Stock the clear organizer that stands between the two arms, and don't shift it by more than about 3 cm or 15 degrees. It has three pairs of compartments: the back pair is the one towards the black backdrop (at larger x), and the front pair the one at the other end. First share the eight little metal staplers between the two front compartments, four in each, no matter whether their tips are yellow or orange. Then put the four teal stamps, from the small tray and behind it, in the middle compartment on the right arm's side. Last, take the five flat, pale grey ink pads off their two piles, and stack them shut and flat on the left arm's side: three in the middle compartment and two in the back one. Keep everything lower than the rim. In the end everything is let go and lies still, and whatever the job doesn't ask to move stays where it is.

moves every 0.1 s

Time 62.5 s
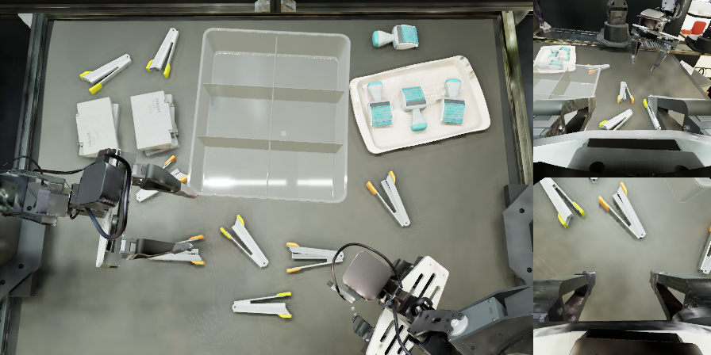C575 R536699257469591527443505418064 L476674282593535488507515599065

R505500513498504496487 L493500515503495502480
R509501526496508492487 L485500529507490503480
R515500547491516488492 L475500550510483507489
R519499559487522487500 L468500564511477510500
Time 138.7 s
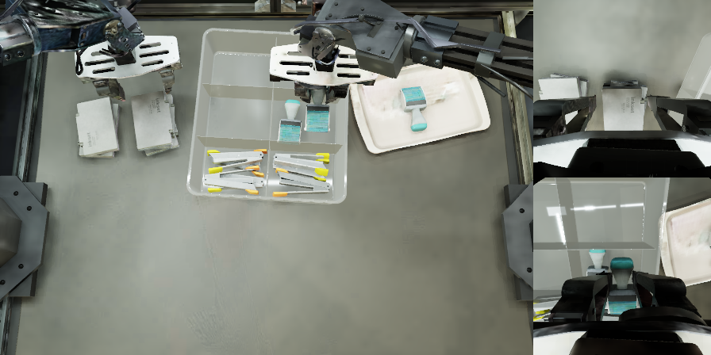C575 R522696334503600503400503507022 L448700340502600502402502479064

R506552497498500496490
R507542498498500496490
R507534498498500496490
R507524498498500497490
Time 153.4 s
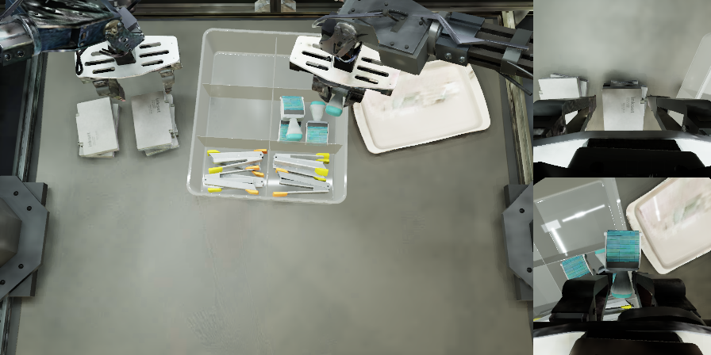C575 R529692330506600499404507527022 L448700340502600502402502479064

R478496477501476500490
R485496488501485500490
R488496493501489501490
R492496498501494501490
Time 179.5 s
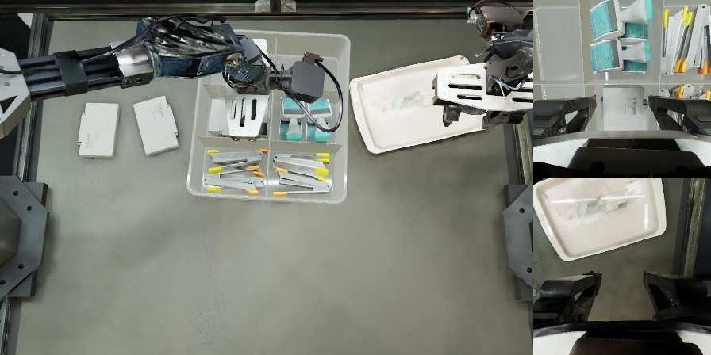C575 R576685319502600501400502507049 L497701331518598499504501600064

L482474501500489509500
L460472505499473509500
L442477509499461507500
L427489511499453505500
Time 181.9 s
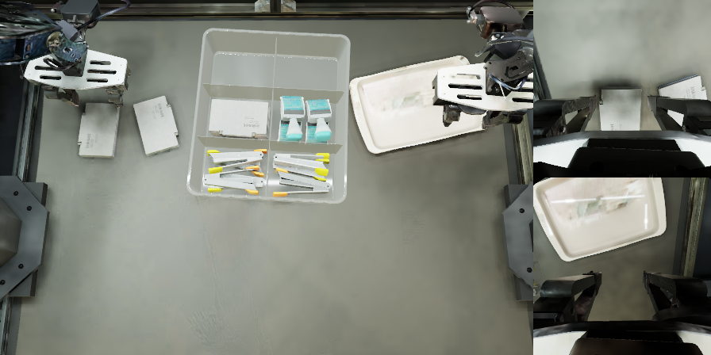C575 R576685319502600501400502507049 L426707340502600501400502503064

hold
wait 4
L500509500
L500518500
L500519500
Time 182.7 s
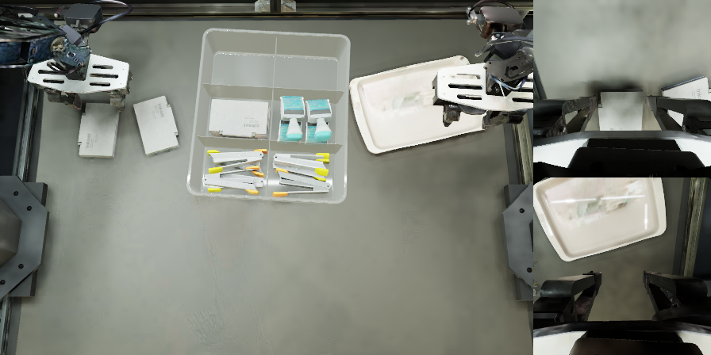C575 R576685319502600501400502507049 L426711339502600501400501503064

L500514501
L500508500
L500503500
L500501500500499500471
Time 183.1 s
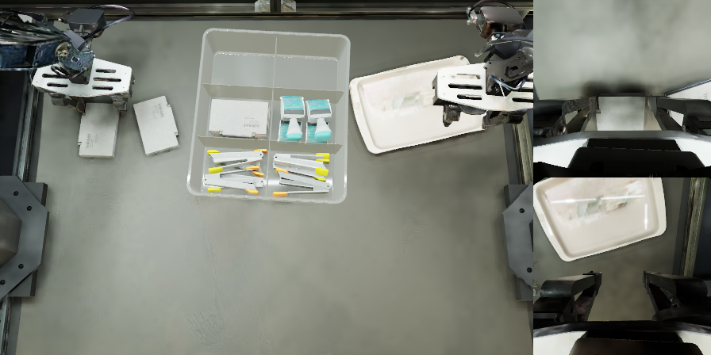C575 R576685319502600501400502507049 L426713339502600501400502503062

L500500500500499500471
L500500500500500500477
L500500500500500500477
L500500500500499500477
L500484500
L501467500
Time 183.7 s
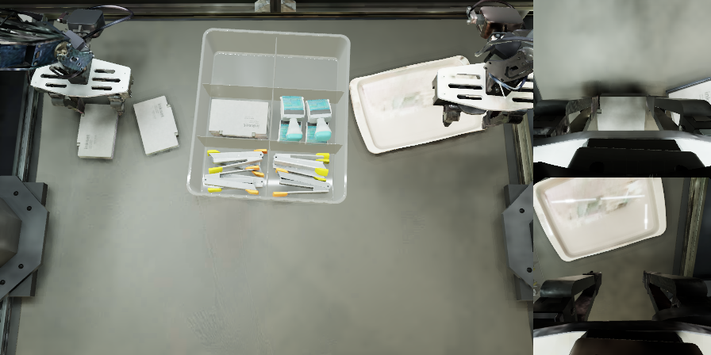C575 R576685319502600501400502507049 L426712339501600500400501502059

L517448505501510499490
L534437511502520498490
L558452514502535499490
L575470516501545499490
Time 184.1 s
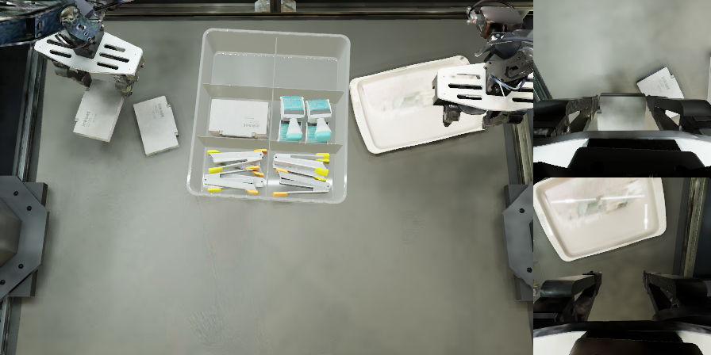C575 R576685319502600501400502507049 L437696342500600500404500529059

L584486517501550499490
L585492518501550499490
L586493517501550498490
L586493517501550498490
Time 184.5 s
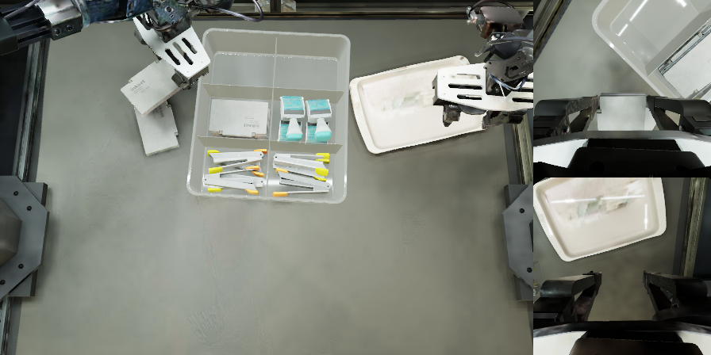C575 R576685319502600501400502507049 L466695349499600499440500580059

L585492516501549498490
L583491516501547498490
L568489511501538497490
L553488507501529497490
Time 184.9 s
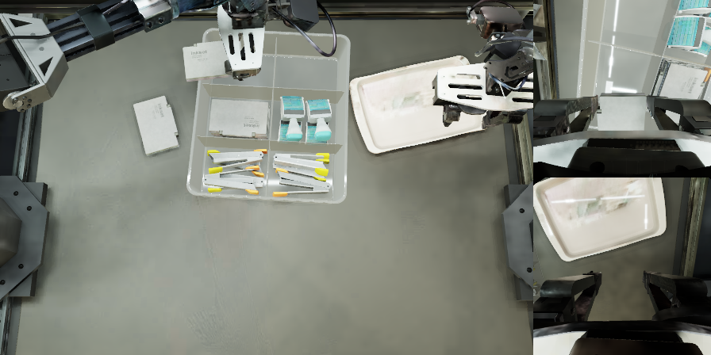C575 R576685319502600501400502507049 L491696354498600498488501599059

L538487504501520497490
L529486502501514497490
L519486499502508497490
L513485498502505496490
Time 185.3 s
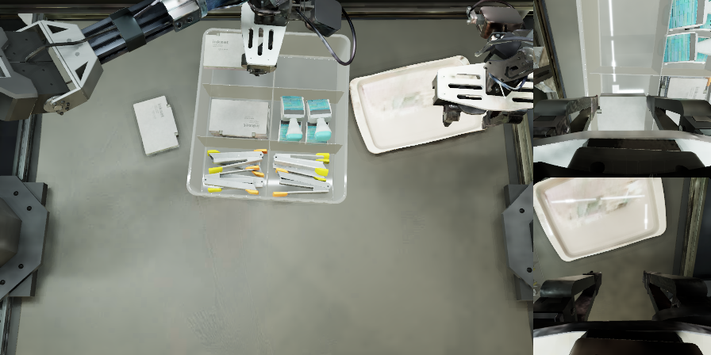C575 R576685319502600501400502507049 L498696356497600498502502600060

L510485497502503496490
L510485497502503496490
L509485497501502497490
L509485497501502497490
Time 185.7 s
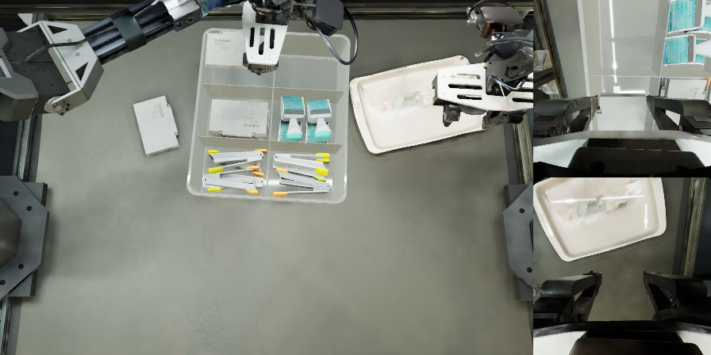C575 R576685319502600501400502507049 L499695356498600499503501600060

L507489496501502497490
L505493497
L502493499
L500494500
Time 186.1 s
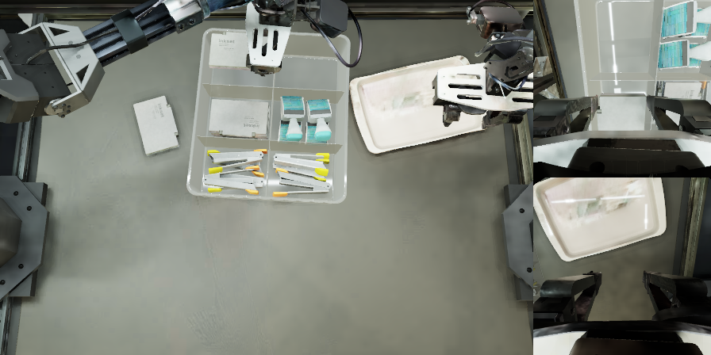C575 R576685319502600501400502507049 L500694355500600499504501600060

L499494501
L500495500
L499498500
hold
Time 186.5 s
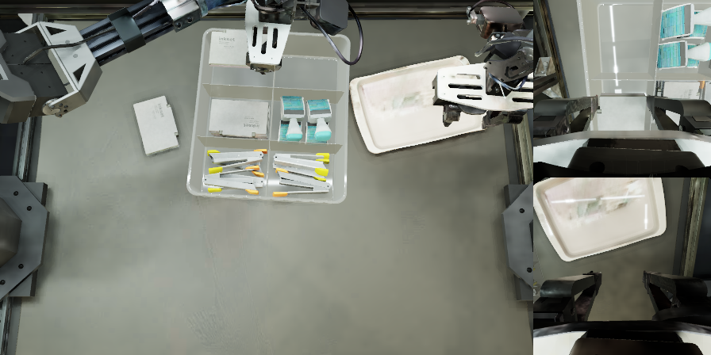C575 R576685319502600501400502507049 L501693355501600500504500600060

hold
hold
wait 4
L499504501500500491490
L498509501499500482490
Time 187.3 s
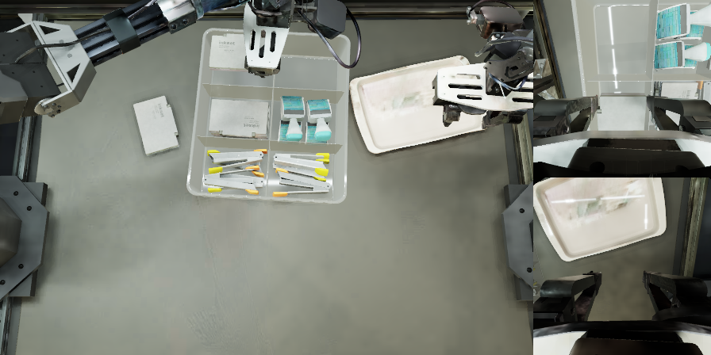C575 R576685319502600501400502507049 L501694353506600499506501600060

L497510504499499473490
L494514508498498470490
L493514508498497474490
L493515506498496480490
